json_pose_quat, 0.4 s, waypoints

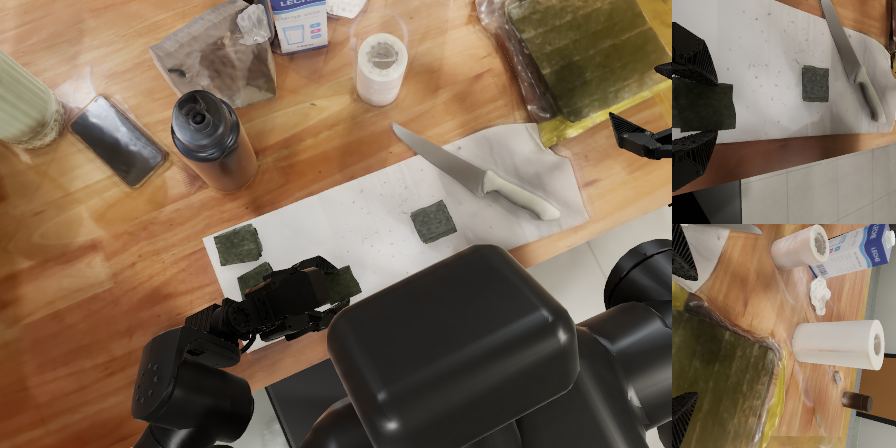R 271 -454 155, 76 28 -59, 35 -94 1, 95. L 182 30 49, -2 -65 -76, -100 4 -1, 44. Camera 136 55 1020, 14 -6 -99, -40 -91 0
{"right": {"position": [0.271, -0.454, 0.155], "rotation": [0.076, -0.877, -0.159, -0.448], "gripper": 0.095}, "left": {"position": [0.182, 0.030, 0.049], "rotation": [0.248, 0.649, -0.676, 0.244], "gripper": 0.044}}

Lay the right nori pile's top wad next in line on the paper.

{"left": {"position": [0.162, 0.131, 0.039], "rotation": [0.245, 0.657, -0.671, 0.239], "gripper": 0.042}}
